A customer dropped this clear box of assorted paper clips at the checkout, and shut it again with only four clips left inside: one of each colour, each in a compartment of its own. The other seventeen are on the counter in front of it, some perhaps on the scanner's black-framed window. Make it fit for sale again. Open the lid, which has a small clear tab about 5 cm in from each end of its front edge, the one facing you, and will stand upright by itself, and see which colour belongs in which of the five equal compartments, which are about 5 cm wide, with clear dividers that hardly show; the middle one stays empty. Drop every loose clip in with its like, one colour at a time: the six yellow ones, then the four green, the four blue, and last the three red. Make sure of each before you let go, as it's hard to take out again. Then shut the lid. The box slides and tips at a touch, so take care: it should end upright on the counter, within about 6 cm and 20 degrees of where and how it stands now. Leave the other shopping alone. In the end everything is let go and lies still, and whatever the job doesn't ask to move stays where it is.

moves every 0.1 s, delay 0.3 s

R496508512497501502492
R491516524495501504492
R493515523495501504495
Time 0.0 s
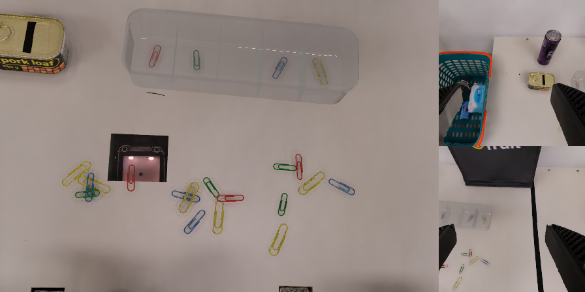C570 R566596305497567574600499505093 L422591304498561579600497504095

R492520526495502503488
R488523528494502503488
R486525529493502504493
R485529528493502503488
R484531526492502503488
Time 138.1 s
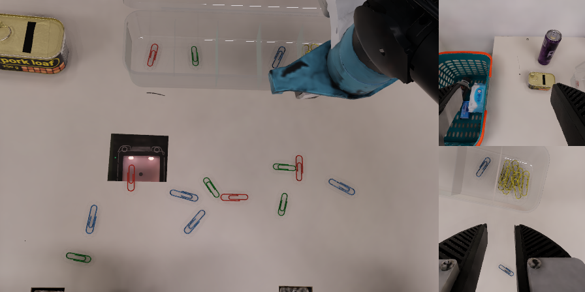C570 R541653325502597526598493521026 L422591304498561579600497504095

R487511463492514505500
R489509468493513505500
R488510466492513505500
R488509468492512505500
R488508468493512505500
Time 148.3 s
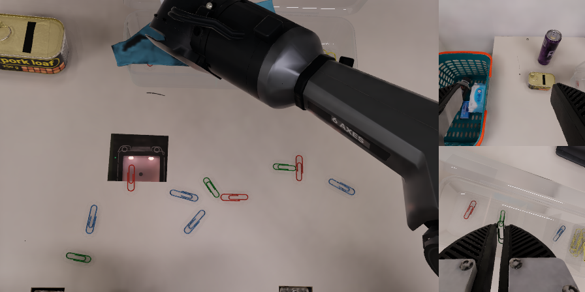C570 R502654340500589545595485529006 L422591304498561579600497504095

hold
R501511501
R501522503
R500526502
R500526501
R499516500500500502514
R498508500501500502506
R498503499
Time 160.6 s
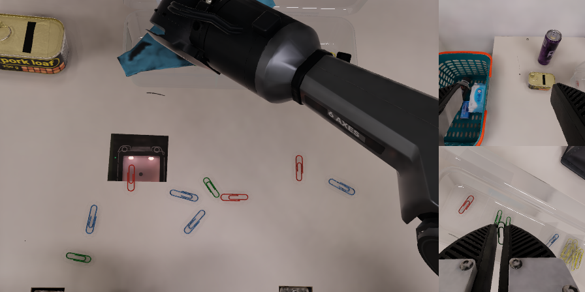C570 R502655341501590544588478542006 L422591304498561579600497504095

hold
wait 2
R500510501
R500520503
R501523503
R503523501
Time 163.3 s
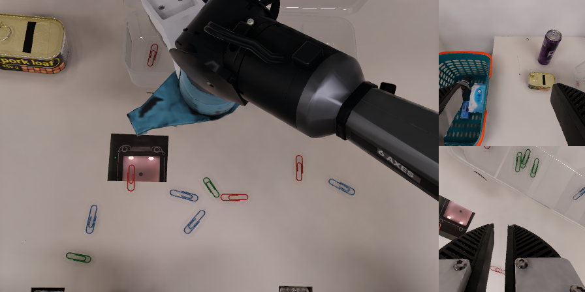C570 R505656318497598521587492549012 L422591304498561579600497504095

R504507476492497502500
R503507478492497502500
R502506481493498502500
R501504484495498502500
R501503487496499502500
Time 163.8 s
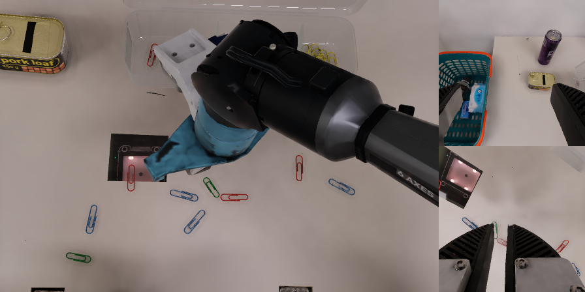C570 R509662306496600507584499554012 L422591304498561579600497504095

R500502489496499502500
R499502490496499502500
R499502490496498502500
R500502489496498502500
R499501492498499501500
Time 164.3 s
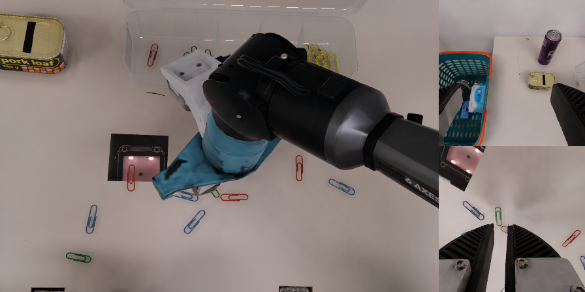C570 R510664301496600501584503554012 L422591304498561579600497504095

R499500495
R498499497
R498498497
R497498496
R497498496
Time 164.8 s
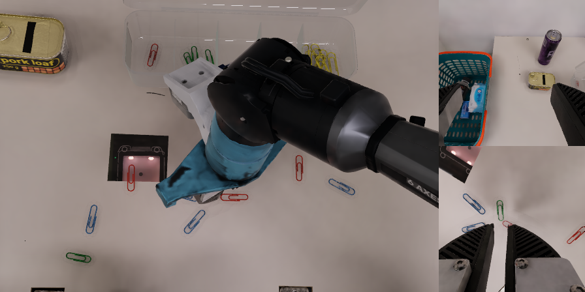C570 R511665299495600498583505555012 L422591304498561579600497504095

R498499497
R499500498
R499500498
hold
hold
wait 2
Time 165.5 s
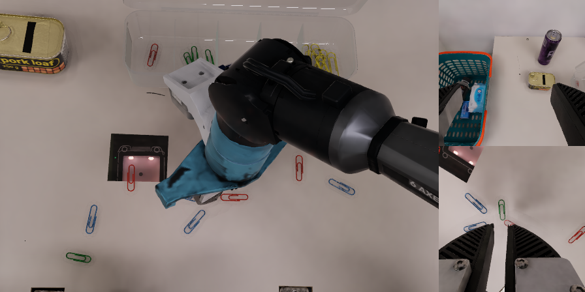C570 R511665299495600498583506555012 L422591304498561579600497504095

R497506503
R495510505
R493513506
R494515505
R495514504
R496513504
R497512502
R499513501
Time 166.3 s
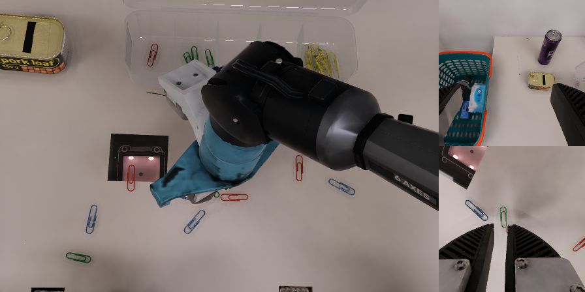C570 R509667300494600498584506555012 L422591304498561579600497504095

R500513500
R500511500
R500508500
R500506500
R500505500
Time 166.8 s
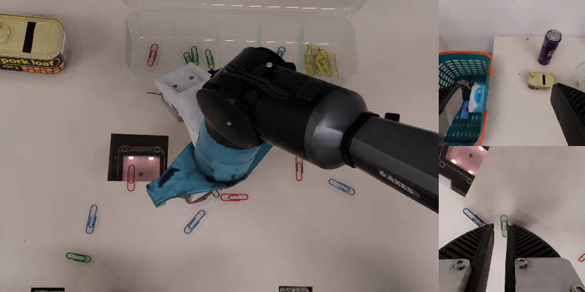C570 R508671300494600499584506554012 L422591304498561579600497504095

R500505500
R501504500
hold
hold
hold
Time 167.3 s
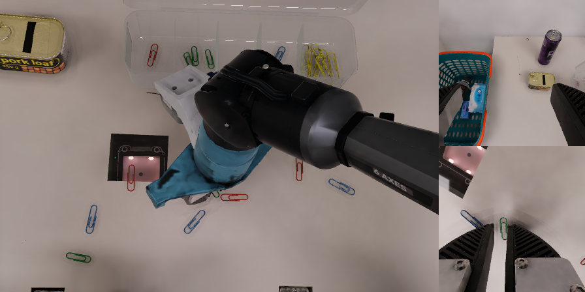C570 R508672300494600498584506554012 L422591304498561579600497504095

R500503500
R500506500
R500506501
R500507500
R500508500
R500509500
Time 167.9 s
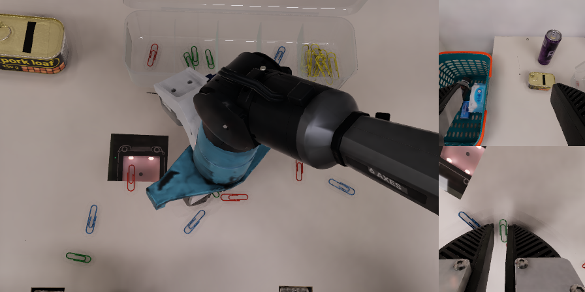C570 R508673300495600498583506555012 L422591304498561579600497504095

R500509501
R500509501
R500509500500500501495
R500509500500500501495
R500509500499501500495
R500509499499501500495
R500509499499501500495
R500509498499501500495
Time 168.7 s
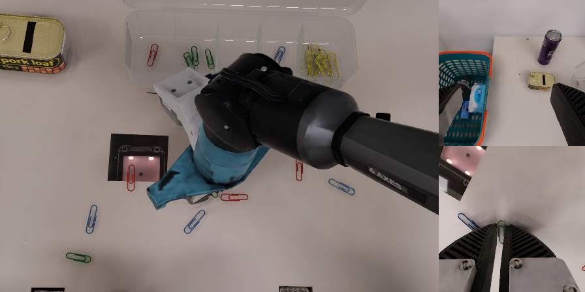C570 R508674301494600499583506556007 L422591304498561579600497504095

R500509498499501500507
R500509498
R500509499
R500509499
R500509498
R500509498
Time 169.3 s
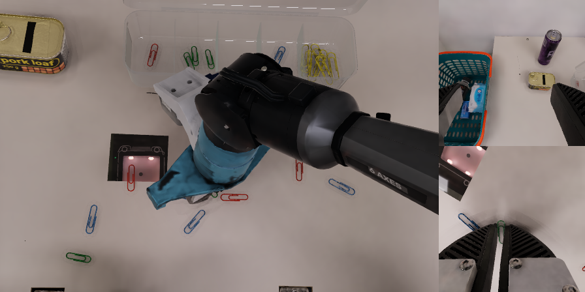C570 R508674301494600499583506556006 L422591304498561579600497504095

R500509499
R501509499
R500509498
R500496499
R500484499
R499471509503503499500
R496459520508506499500
R493454535515509500500
R493456545520511500500
R494459550523512499500
R494461552523513499500
R496469552521512499500
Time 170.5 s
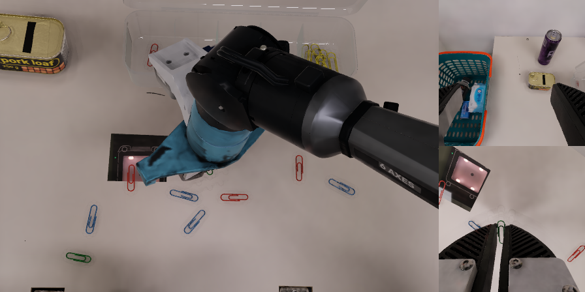C570 R506664307494600507586502551006 L422591304498561579600497504095

R499480548516510499500
R502488541513508499500
R501491533510506499500
R501494529509505500500
R500497526507504501500
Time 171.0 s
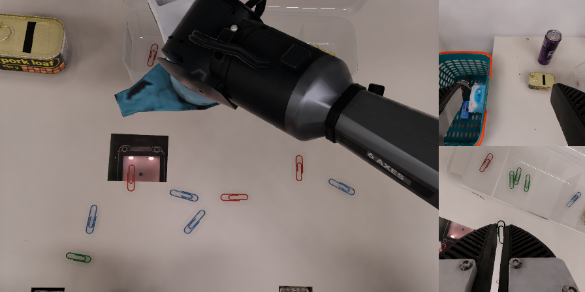C570 R503654325498594533592489538006 L422591304498561579600497504095

R500498523506503501500
R500498520505503501500
R500496518505503501500
R500496517505502501500
R500496517505502501500
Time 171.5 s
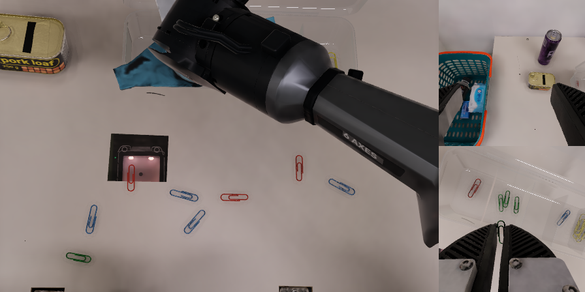C570 R503655333500592540593486533006 L422591304498561579600497504095

R500496517505502501500
R500495515505502501500
R500494512504502501500
R500493510503502501500
R500492509503502501500
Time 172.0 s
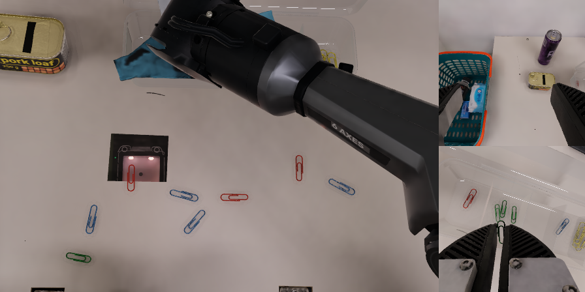C570 R502657337501591542594485531006 L422591304498561579600497504095

R501492508503502501500
R501493507503502501500
R501493507503501501500
R501493506
R500495504
